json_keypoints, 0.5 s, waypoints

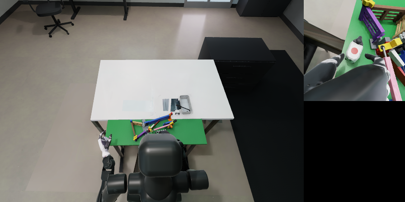R 343 -19 71, 1 66 -75, 97 17 17, 42, tips 2 85 168, 2 144 186, -10 96 122, -27 101 119, -48 106 117. L 360 342 168, 77 -49 41, 55 83 -3, 50, tips -5 92 166, -4 159 173, 7 110 114, 24 113 115, 42 111 114. Camera -88 40 1249, 56 -3 -83, -4 -100 1
{"right": {"points": [341.2, -98.3, 161.4, 312.7, -24.4, 66.2, 372.8, -13.8, 76.5], "thumb": [2.4, 84.6, 168.4], "index": [1.9, 143.6, 186.1], "middle": [-10.4, 95.9, 121.6], "ring": [-27.3, 101.2, 119.3], "little": [-47.8, 105.9, 117.5]}, "left": {"points": [268.2, 401.1, 118.9, 379.7, 371.2, 166.8, 341.0, 312.6, 168.9], "thumb": [-5.1, 92.4, 165.9], "index": [-3.6, 158.5, 173.2], "middle": [6.6, 109.7, 114.2], "ring": [24.3, 112.5, 115.4], "little": [42.3, 110.6, 113.6]}}

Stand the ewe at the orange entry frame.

{"right": {"points": [340.8, -95.3, 155.8, 307.9, -21.1, 61.0, 374.1, -9.2, 71.9], "thumb": [2.4, 85.0, 168.3], "index": [1.9, 143.1, 186.1]}, "left": {"points": [268.1, 401.1, 118.9, 381.4, 373.8, 166.7, 339.2, 310.0, 168.9]}}
